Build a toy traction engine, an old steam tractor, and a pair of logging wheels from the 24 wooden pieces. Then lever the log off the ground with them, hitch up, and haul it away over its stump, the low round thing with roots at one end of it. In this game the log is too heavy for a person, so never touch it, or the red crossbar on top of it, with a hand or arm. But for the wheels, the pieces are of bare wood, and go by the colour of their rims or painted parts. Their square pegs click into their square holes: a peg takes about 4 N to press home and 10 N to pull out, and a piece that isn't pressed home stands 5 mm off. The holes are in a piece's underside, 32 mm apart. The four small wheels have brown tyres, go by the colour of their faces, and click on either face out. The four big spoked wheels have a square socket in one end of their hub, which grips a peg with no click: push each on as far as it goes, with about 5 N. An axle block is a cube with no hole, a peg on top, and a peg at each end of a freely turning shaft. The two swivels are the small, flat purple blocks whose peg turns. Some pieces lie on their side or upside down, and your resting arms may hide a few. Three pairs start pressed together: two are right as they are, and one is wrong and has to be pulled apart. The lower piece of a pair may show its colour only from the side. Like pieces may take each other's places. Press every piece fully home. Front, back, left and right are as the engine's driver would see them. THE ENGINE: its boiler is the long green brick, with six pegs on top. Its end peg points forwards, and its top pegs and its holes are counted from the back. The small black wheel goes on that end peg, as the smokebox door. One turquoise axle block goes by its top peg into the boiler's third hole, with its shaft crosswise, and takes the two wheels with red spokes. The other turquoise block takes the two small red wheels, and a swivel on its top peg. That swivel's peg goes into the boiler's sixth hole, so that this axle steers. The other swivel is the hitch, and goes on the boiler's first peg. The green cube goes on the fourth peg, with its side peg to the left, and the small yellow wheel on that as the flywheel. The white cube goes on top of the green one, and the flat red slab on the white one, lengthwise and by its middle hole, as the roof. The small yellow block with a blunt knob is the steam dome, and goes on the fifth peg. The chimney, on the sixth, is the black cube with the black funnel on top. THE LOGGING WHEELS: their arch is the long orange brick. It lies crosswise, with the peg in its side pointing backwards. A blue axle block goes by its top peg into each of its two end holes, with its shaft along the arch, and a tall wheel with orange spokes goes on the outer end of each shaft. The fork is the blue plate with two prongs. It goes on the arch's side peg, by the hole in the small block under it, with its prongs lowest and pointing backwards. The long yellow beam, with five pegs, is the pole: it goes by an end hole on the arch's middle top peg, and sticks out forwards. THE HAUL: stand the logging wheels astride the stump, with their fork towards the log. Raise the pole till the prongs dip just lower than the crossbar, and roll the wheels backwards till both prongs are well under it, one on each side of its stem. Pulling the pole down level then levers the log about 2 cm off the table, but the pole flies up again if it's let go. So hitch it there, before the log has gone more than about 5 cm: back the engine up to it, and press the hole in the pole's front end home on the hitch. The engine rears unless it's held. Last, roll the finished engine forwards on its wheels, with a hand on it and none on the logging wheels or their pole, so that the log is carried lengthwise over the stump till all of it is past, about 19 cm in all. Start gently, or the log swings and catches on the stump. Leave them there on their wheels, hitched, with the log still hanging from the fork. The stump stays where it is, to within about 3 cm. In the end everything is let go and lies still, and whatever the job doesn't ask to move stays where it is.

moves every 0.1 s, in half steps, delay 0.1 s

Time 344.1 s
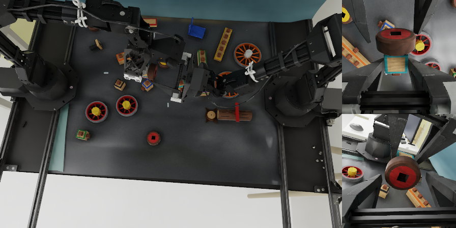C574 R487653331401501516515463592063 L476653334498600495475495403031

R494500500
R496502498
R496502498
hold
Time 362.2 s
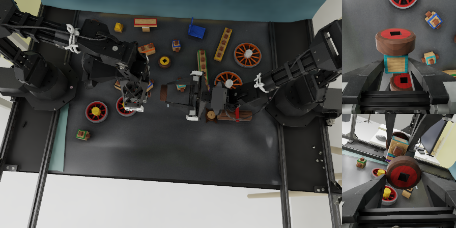C574 R497656314400495499501463593051 L484652311502600507508493599031

R506510492
R504506496
R502504498
hold
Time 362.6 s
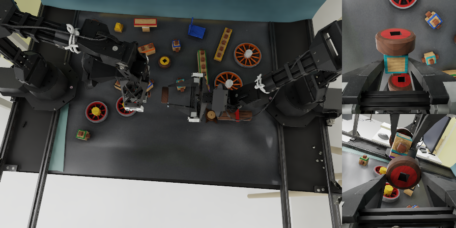C574 R498658313400496498500463593051 L484652311502600507508493599031

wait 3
R492488496488500501490
R484476491476500499490
R477462489470500499490
R475448489470498503490
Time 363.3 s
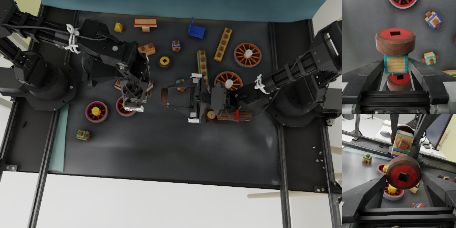C574 R496658312400499498499473596051 L484652311502600507508493599031

R474456493480500505490
R472466499490500504490
R472474501496500506490
R474480503
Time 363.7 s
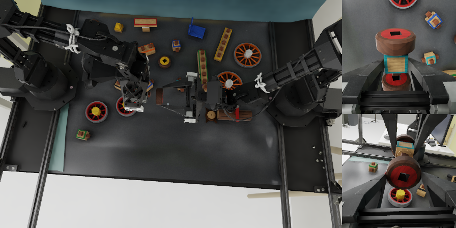C574 R493654310400498497498482598051 L484652311502600507508493599031

R482488503
R488488507
R490490508
R492488508
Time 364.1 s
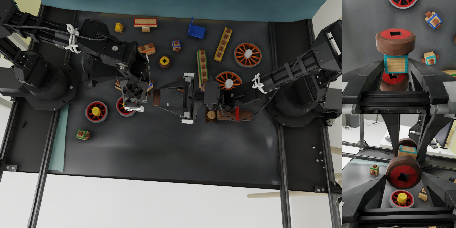C574 R491653310400498497497482598051 L484652311502600507508493599031

R492488508
R494490506
R498494504
R498496502
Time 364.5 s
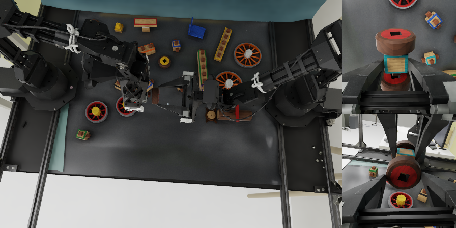C574 R490652311400497498498482598051 L484652311502600507508493599031

R498496500
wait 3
R500500500
R498500502
R496498502
R494500502
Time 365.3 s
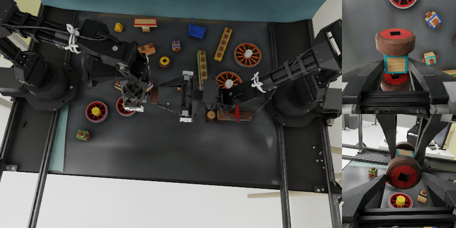C574 R490652311400497498498482598051 L484652311502600507508493599031

R496502502
R496502500
R496506502
R494506504
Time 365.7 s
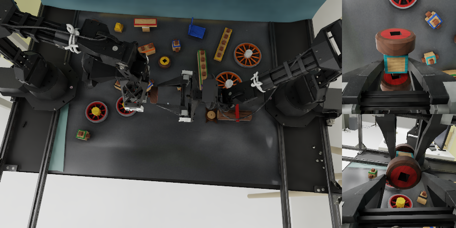C574 R489651311400496498498482598051 L484652311502600507508493599031

R494506502
R494506502
R492504502
R490504502
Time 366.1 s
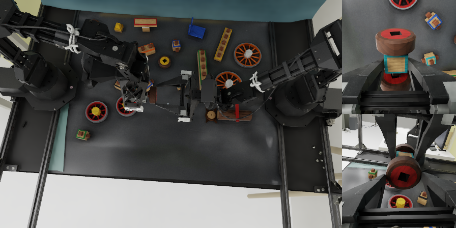C574 R489651311400496497498482598051 L484652311501600507508493599031

R490504502
R494504502 L504500500
R494504504 L506500500
R494504504 L506500500
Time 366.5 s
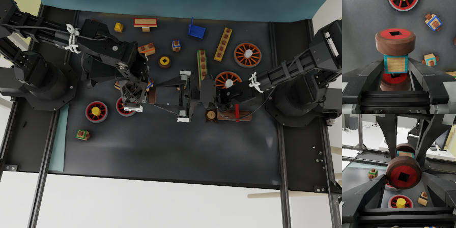C574 R488652310400496497498482598051 L483652310500600506508494599031

R494502504 L506500500
R494502504 L506500500
R496504504 L506500502
R496504504 L506500502
R496502504 L506500502
R496504504 L506498502
R496504504 L506500502
R496504504 L506500500
R496502504 L506500500
R496504504 L506500502
R496502504 L506500500
R496502502 L506500502
R496504504 L506500502
R496502504 L506500502
R496504504 L506498502
R496504506 L506500502
R496504506 L506500500
R496504504 L506500500
R496504506 L506500502
R496504504 L506500500
R496502504 L506500502
R496504504 L506500502
R496504506 L506500502
R496502504 L506498500
R512500501 L506498500
R528498499 L506500502
R524502499 L506498502
R514502501
R522516499
R538532502
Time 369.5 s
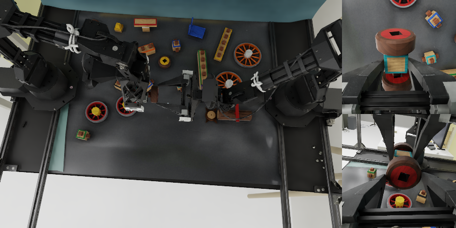C574 R490652311400496498499482598051 L484652311502600506508493599031

R546538502500500502490
R546540500
R532530495
R520522491
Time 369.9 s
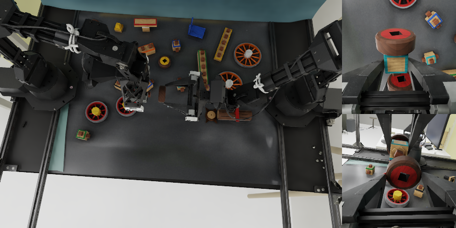C574 R496656313400494499501482598051 L484652311502600507508493599031

R512516493
R510514494
R510514494
R510516494
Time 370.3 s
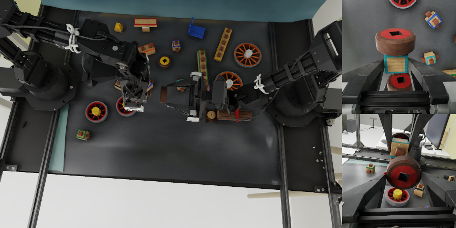C574 R497656313400494499500482598051 L484652311502600507508493599031

R506510494
R504506494
R502504498
hold
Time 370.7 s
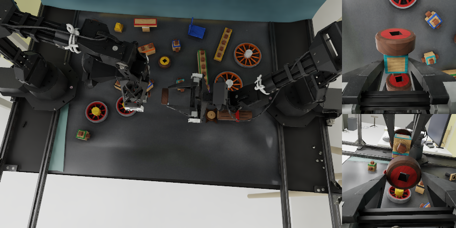C574 R498658312400495498499482598051 L484652311502600507508493599031

hold
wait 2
R486476497488500499490
R470452491476500497490
R464448494480500501490
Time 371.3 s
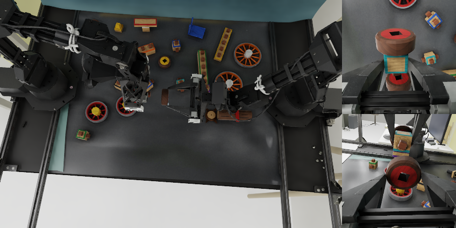C574 R496657311400499499499488599051 L484652311502600507508493599031

R466456496490500504490
R472474499
R474478501
R482486505
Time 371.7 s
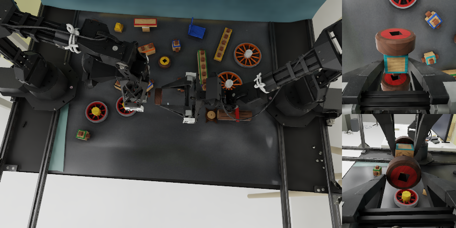C574 R492653310400498498498492600051 L484652311502600507508493599031

R488488505
R490488504
R490490506
R492490506
R492488506
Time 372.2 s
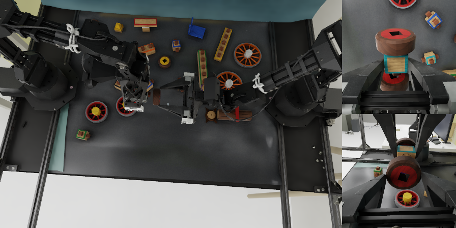C574 R491653310400497498498492600051 L484652311502600507508493599031

R494492504
R496494502
R498496502
hold
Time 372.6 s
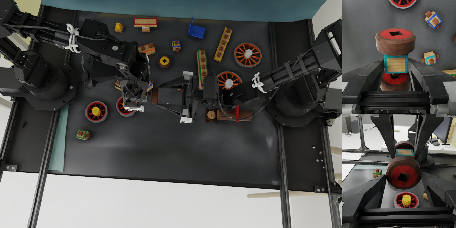C574 R490652310400497498499492600051 L484652311502600507508493599031

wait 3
R500500500
R498500500
R496500500
R494500502
R494502500
R496504500
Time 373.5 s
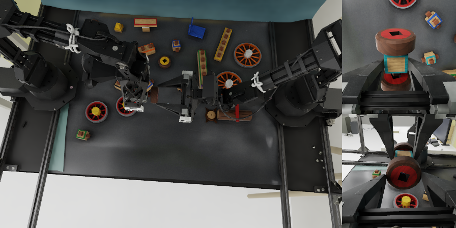C574 R490651311400496498499492600051 L484652311502600507508493599031

R496502500
R494504500
R494502500
R494502500
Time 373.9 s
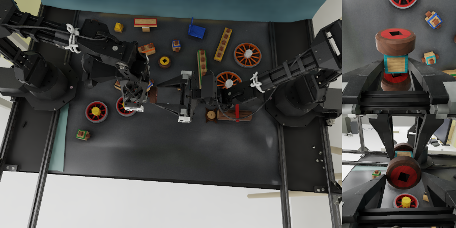C574 R489652311400497499499492600051 L484652311502600506508493599031

R492502500
R490500500
R494502500
hold
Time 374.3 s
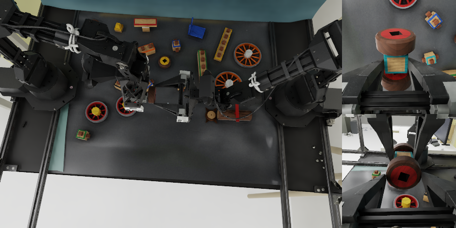C574 R488652311400497499499492600051 L484652311502600506508493599031

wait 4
R492500498
R486500501
R482500501
R482498503
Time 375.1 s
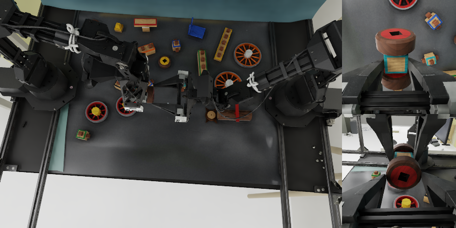C574 R486652311400497499499492600051 L483652311501600506508493599030

R488498501
R492496502 L506500500
R492498504 L508500502
R494498504 L508500502
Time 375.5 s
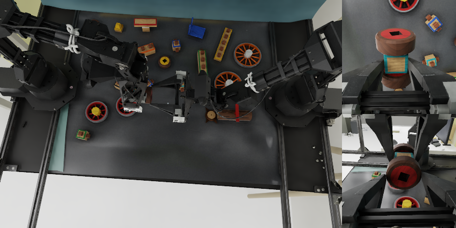C574 R485652311400497498498492600051 L483652310499600506508494599030

R502498502 L508500502
R508498504 L510500502
R516498501 L510500504
R522498501 L508500502
R518498501 L508498502
R514500501
R510498502
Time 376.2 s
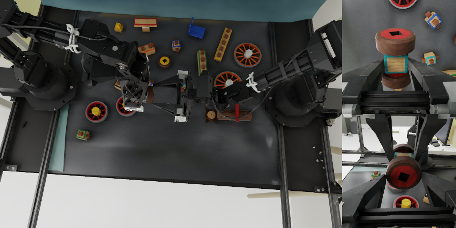C574 R486652311400496499499492600051 L484652311502600507508493599030

R510500502
R510500502
R510498502
R506498500
R504502500 L496502498
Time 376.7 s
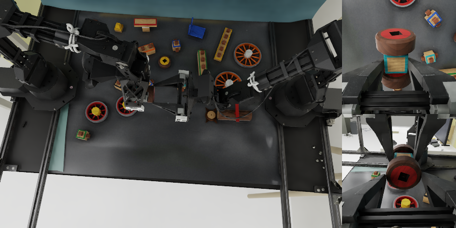C574 R487651311400496499499492600051 L485652311503600507508493599030

L496502498
L496502498
L496502498
L496502498
L496502498
L496504498
L496502498
R496500498 L496502498
R490500498 L496502498
R492502500500500498514 L496502498
R492500498500500500513 L496502498
R494500500500500500511
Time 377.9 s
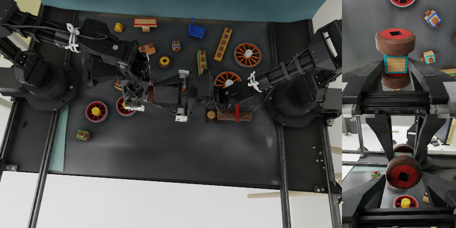C574 R487652312400497499499493600062 L484652311501600507508493599031

R494498500
R494498498
R494500498
R494498500
R494500500
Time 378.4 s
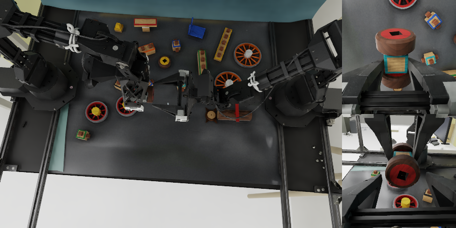C574 R487652311400497499499493600063 L484652311502600507508493599031

R494500500
R522500499
R550502498
R562518509483500485500
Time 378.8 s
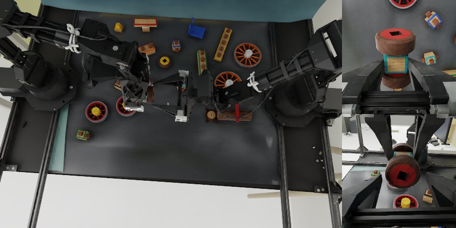C574 R489653312400497499500493600063 L484652311502600507508493599031

R563532519467498469500
R550548538452502452492
R538556552447506444492
R539562568447516438495
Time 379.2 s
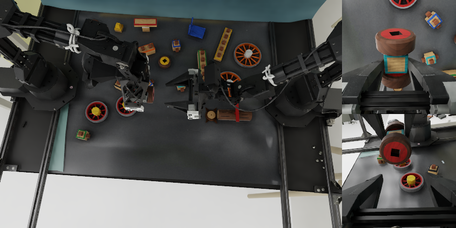C574 R497659316402521496501520598056 L484652311502600507508493599031

R545560576451524436500
R549550578455532438500
R554544580457538442500
R555540576455542444500
